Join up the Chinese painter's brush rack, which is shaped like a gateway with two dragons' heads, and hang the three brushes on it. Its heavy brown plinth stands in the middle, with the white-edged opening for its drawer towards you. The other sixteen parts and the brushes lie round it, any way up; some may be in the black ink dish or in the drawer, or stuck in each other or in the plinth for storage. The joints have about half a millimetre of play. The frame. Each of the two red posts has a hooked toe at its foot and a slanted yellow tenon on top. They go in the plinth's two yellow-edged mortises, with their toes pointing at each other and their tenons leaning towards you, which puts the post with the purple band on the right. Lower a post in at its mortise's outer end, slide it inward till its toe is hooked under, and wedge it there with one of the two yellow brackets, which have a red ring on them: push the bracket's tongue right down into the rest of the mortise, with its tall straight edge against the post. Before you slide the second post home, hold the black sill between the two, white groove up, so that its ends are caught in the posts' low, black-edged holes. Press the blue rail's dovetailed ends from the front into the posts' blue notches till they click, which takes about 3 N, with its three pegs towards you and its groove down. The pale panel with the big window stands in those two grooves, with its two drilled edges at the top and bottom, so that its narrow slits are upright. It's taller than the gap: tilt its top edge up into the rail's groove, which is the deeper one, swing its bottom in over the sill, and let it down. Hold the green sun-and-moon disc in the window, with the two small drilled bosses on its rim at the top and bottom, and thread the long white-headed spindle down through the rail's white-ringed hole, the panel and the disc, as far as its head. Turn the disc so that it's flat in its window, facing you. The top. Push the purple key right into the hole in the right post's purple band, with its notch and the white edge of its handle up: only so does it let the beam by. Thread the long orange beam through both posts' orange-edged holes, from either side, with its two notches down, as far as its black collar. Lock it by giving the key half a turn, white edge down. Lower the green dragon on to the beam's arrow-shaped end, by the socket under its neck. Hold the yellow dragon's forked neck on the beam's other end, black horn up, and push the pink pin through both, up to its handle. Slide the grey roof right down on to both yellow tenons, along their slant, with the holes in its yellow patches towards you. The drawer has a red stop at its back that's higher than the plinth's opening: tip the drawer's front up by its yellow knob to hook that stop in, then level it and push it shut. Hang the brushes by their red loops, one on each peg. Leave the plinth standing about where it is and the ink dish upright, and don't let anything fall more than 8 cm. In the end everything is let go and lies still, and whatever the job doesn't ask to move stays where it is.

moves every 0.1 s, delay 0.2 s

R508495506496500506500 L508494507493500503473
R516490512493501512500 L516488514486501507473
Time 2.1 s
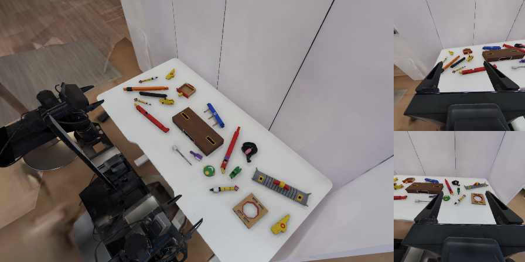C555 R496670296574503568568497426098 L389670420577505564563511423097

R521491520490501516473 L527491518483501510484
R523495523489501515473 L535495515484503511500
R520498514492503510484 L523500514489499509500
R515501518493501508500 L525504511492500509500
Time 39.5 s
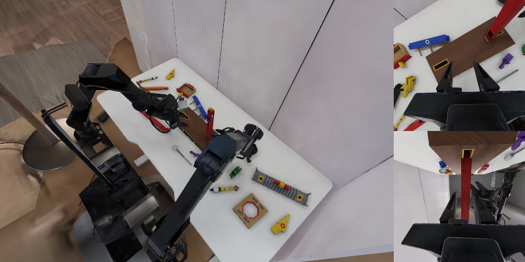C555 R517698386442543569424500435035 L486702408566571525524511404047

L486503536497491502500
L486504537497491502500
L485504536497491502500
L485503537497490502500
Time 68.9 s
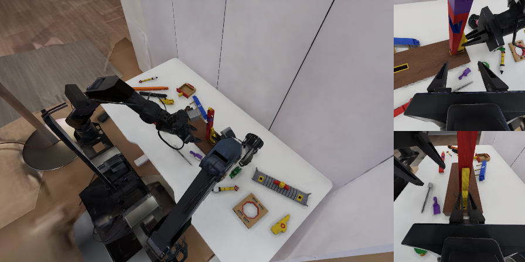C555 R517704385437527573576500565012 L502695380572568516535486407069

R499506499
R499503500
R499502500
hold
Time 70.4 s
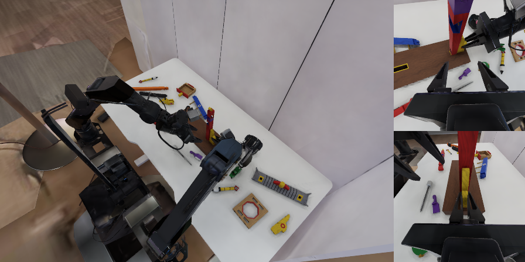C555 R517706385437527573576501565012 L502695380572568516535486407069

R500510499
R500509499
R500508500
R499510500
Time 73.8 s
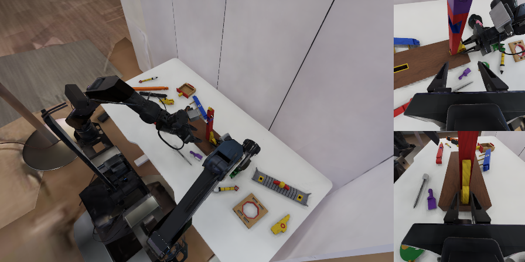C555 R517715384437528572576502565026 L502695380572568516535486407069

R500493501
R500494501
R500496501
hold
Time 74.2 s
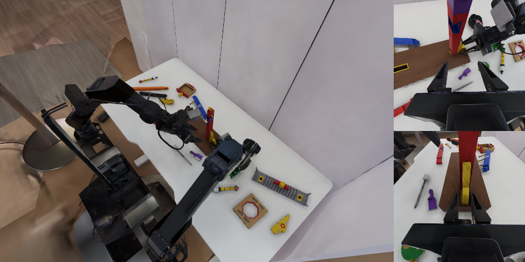C555 R517714385437528572576501565026 L502695380572568516535486407069

hold
hold
R510496489 L492497507500501500474
R520493479 L484494515500502500474
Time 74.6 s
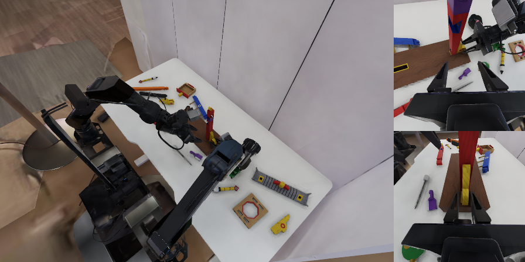C555 R517713385437528572576501565026 L502695380572568516535486407069

R520494483 L486494514500502500484
R512499493499503501500 L484497520501502500500
R502502499 L478502524501504500500
R498502500 L471505530501503502500
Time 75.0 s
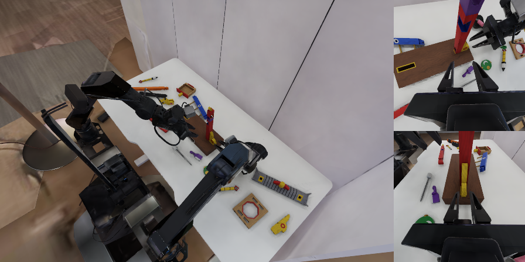C555 R523710379438528573576500565026 L498693384573567514531486406044

R498502500 L482501522
R498501500 L483501520501502500500
L479503522501504500500
L472507530501503502500
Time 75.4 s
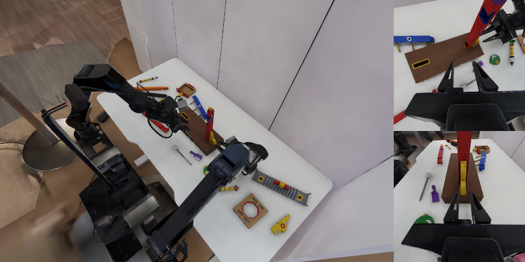C555 R523711379438528573576501565026 L490694392573567511526488404044

L482503522
L482503521501502500500
L479505523501504500500
L473506531501503501500
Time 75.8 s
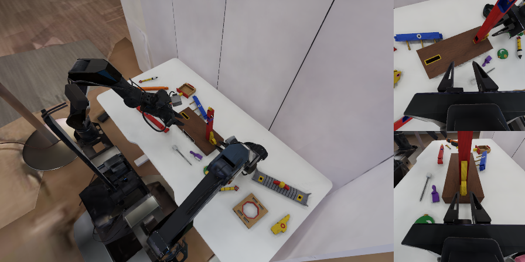C555 R522711379438528573576501565026 L482696400573568509522489403044

L483504521
L483504520501501500500
L479505522501504500500
L472507531501503501500
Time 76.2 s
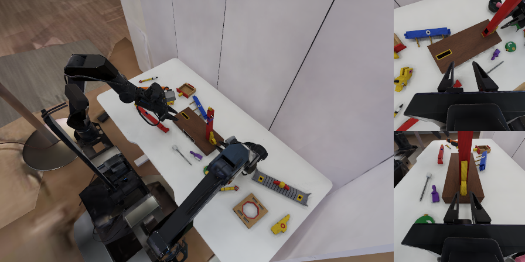C555 R522711379438528573576501565026 L475698409573568506517491402044

L482504522
L483504521500501501500
L480505522501504500500
L474507532501502501500
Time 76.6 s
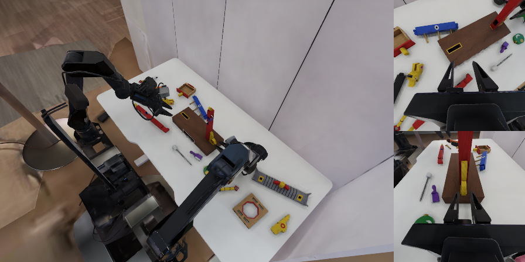C555 R522711379438528573576501565026 L468700417573569503512492401044

L482505521
L483505520500500501500
L479507522501504500500
L473510531501503501500
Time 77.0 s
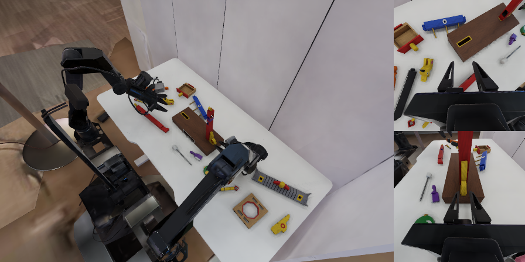C555 R522711379438528573576501565026 L461702425572569501508493401044

L482507521
L483507520500500501500
L480509522500503501500
L474511531500502502500
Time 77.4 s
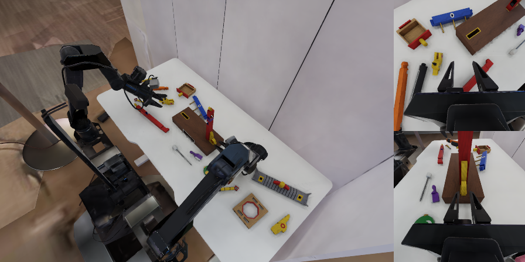C555 R522711379438528573576501565026 L454703434573568499503496400044

L474511532500502502500
L475509533501503501500
L475509533501503501500
L485506521
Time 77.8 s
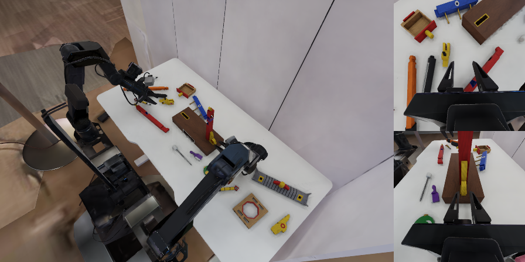C555 R522711379438528573576501565026 L444707445571570496497497400044

L485507521499500500500
L482508523500503500500
L475511532500502501500
L485507521
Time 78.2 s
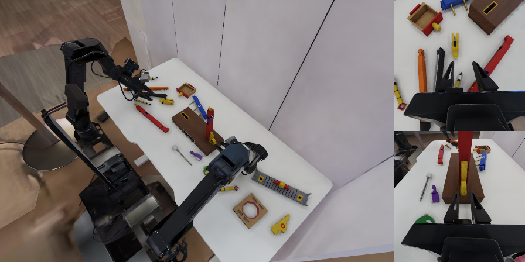C555 R522711379438528573576501565026 L437710454571571493492498400044

L487507519500500500500
L487508518501503500500
L484509522
L487508518499501500500
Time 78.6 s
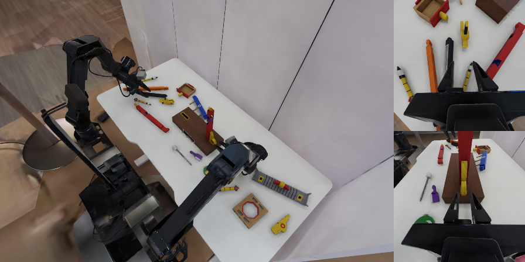C555 R522711379438528573576501565026 L431713461570571492489500401044

L490506514
L494504510500501500500
L496504508
L497504507
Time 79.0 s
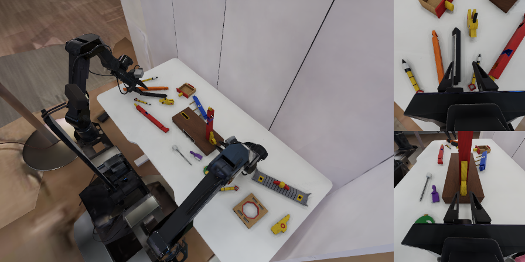C555 R522711379438528573576501565026 L427715467570571491487500401044

L496506507500501500500
L497505506
L497505506
L497505506
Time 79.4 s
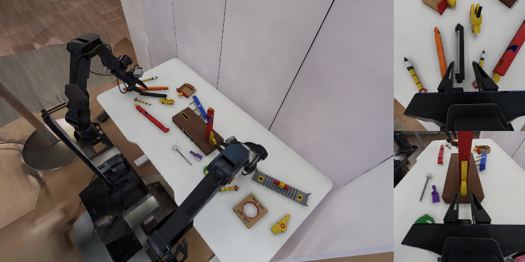C555 R522711379438528573576501565026 L426717469569571490486500401044

L498504505
L499502502
hold
hold
